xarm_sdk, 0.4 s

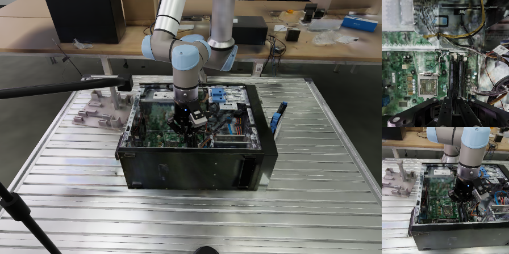R 466 -2 70, 9 0 -100, -2 100 0, 4. Camera 1095 35 688, -75 -2 -67, -3 100 0
arm.set_servo_cartesian([465.6, -1.6, 70.2, -179.8, 4.9, -179.0])
arm.set_gripper_position(34)

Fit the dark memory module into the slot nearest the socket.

arm.set_servo_cartesian([466.5, -0.4, 67.3, -179.9, 5.0, -179.0])
arm.set_gripper_position(2)
